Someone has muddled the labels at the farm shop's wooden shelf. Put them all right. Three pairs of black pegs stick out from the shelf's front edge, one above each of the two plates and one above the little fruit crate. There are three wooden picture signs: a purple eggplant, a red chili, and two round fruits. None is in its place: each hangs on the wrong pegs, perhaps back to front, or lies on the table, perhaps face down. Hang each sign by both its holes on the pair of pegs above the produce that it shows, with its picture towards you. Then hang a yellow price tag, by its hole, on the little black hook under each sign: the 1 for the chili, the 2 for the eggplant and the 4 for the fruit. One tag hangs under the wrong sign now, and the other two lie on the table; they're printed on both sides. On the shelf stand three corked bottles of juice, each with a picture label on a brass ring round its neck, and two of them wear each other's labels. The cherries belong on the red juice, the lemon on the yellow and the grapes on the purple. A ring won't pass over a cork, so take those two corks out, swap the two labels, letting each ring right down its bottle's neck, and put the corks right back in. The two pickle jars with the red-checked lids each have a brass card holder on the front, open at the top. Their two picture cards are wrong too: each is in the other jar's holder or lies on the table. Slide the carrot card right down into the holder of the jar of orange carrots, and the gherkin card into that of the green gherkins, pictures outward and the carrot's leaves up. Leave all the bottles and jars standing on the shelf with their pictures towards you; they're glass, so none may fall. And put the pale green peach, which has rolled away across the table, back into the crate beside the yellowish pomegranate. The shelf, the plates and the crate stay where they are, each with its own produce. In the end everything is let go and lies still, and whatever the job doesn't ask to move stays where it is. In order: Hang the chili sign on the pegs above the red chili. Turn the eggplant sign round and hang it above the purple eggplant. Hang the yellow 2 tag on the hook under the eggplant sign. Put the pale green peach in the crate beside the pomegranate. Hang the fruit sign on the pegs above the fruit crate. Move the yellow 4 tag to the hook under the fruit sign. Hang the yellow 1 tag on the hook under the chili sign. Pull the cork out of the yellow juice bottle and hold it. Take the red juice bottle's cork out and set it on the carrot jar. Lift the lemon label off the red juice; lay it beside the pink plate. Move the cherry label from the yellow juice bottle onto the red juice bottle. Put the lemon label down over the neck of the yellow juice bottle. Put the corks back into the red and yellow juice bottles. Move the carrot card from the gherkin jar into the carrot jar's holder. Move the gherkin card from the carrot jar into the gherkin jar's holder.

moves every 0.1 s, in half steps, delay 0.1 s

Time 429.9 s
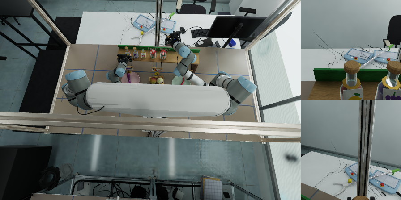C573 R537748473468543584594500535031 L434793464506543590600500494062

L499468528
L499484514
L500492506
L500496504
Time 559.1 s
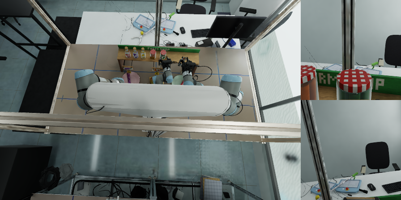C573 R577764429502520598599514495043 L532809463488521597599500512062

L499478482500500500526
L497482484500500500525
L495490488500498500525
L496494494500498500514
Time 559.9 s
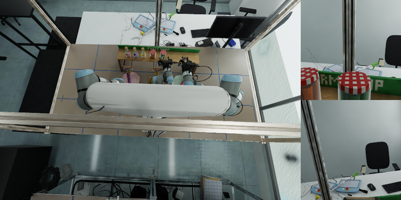C573 R577764429502520598599514495043 L532807460488521597599500513087

hold
hold
L490504498
L467516490500504500500
L433532479500506500500
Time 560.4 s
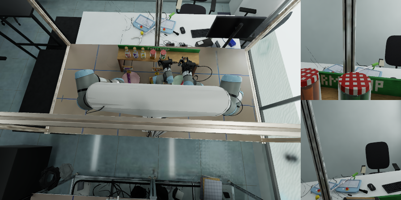C573 R577764429502520598599514495043 L532806460488521597599500513087

L390544463500510500500
L347550446498514500500
L306546430498516500500
L272532415498520500500
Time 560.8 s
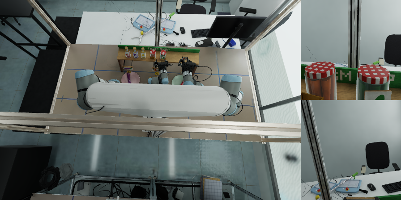C573 R577764429502520598599514495043 L517812456492522597600500508087

L249508404500520500500
L302496424500516500500
L296470420500516500500
L296446418500516500500
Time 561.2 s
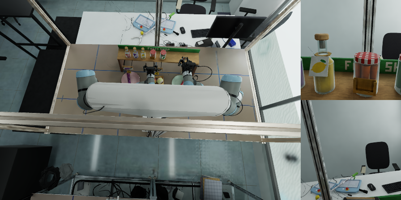C573 R577764429502520598599514495043 L490813446499522598600500501087

L287424414500518500500
L291404414500518500500
L312394421502516500500
L345398434502514500500
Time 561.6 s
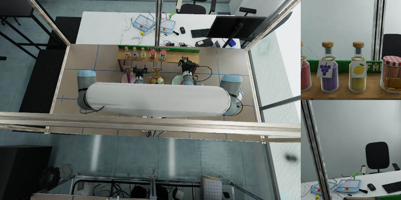C573 R577764429502520598599514495043 L465804436506522597600500494087

L387418450502510500500
L428444468500506500500
L459466480
L479484489
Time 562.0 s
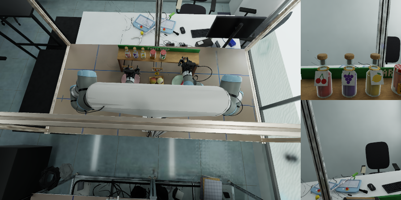C573 R577764429502520598599514495043 L452795430510521597600500490087

L490492495
L496498496
hold
hold
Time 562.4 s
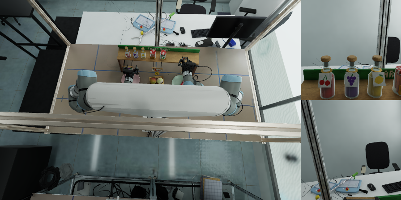C573 R577764429502520598599514495043 L451794429510521597599500490087

hold
R494506504
R477526513498502502490
R447554531498504504490
R412584550498506506490
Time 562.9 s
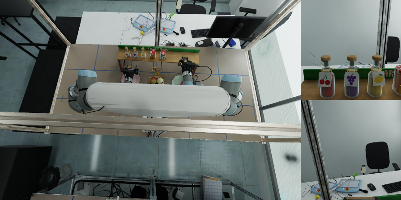C573 R575766430502520598599515494043 L451794429510521597599500490087

R375610568498508508490
R340628584500510510490
R309636596501512512490
R344606576500510510490
